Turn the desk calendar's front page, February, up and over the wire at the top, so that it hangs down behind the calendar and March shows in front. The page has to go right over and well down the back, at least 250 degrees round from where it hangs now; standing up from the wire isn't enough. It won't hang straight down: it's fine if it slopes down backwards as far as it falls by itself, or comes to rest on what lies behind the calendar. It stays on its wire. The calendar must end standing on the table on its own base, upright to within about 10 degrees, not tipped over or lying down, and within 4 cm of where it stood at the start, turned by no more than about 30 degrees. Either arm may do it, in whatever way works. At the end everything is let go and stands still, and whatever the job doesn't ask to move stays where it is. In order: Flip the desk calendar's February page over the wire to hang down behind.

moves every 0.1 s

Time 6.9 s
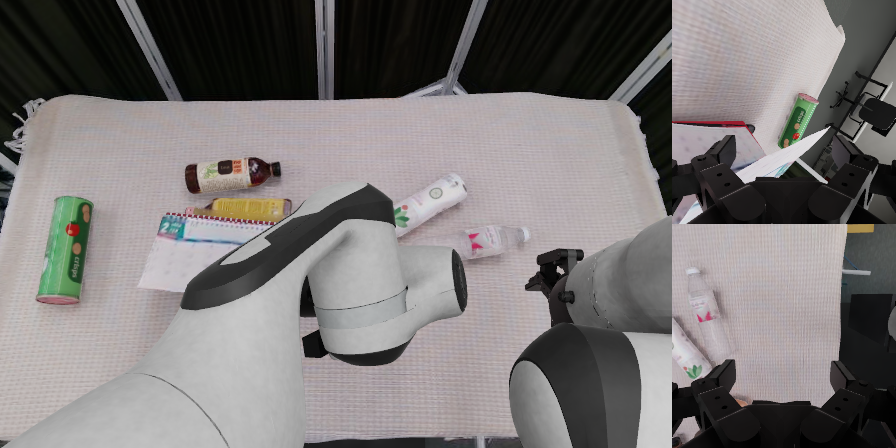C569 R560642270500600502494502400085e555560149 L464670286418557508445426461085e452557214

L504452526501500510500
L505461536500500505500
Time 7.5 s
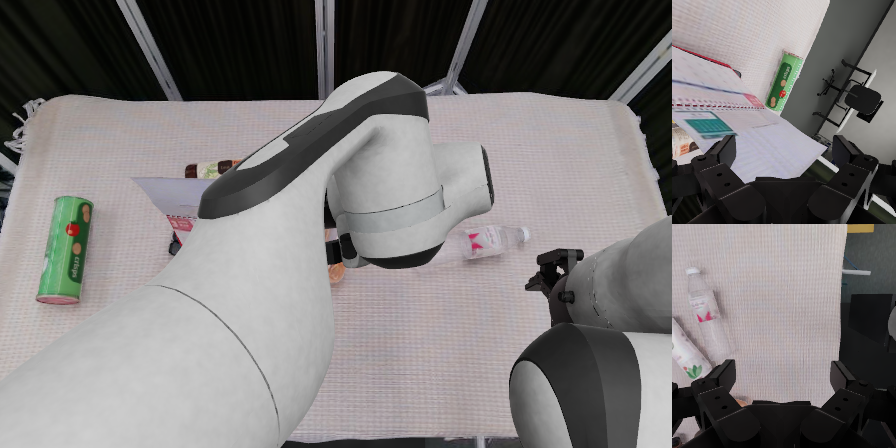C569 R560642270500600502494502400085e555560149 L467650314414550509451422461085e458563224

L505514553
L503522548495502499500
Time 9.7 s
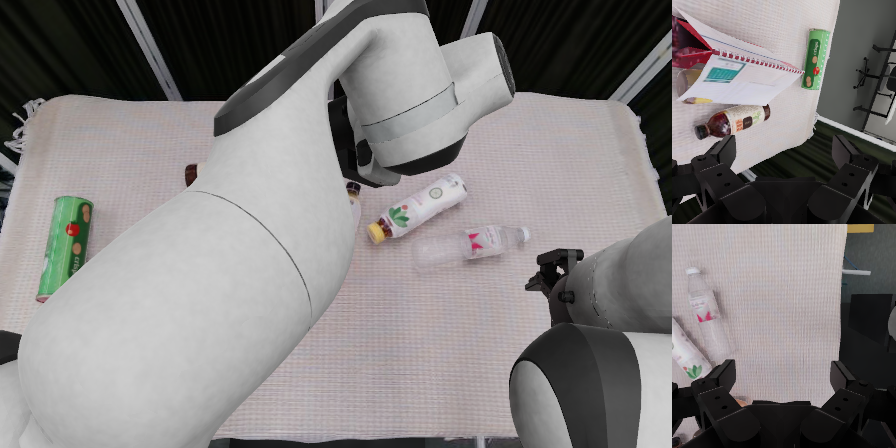C569 R560642270500600502494502400085e555560149 L478648335424564508435425486085e462571236

hold
hold
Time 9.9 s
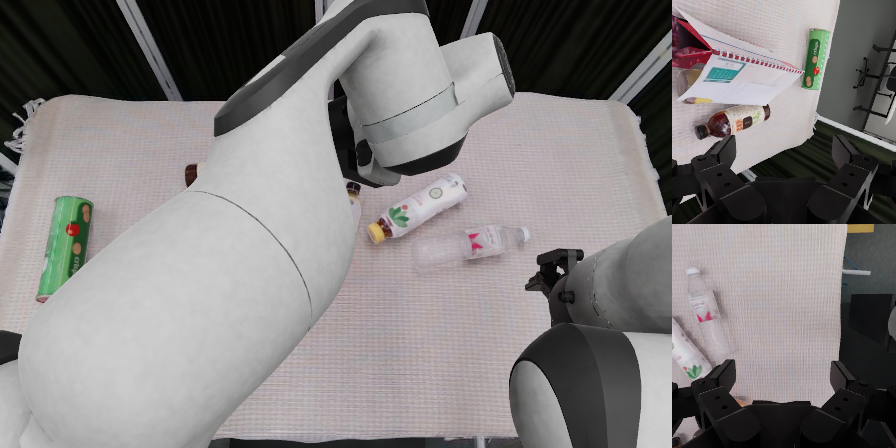C569 R560642270500600502494502400085e555560149 L478648335424564508435425486085e462571236

hold
hold
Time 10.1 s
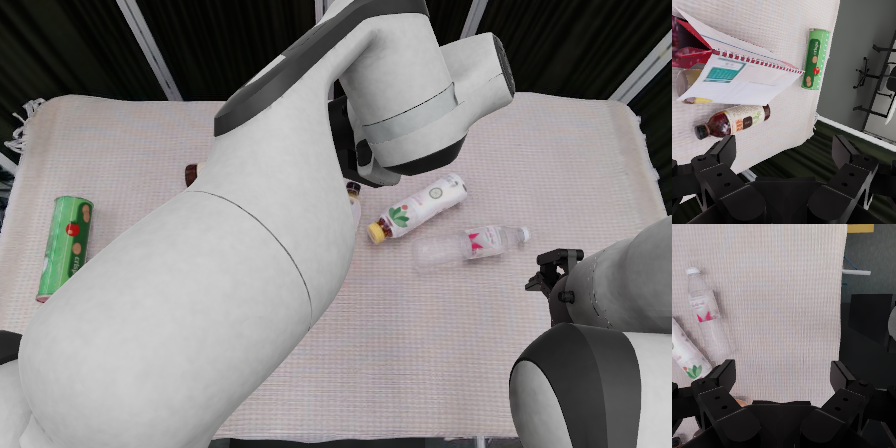C569 R560642270500600502494502400085e555560149 L478648335424564508435425486085e462571236

done
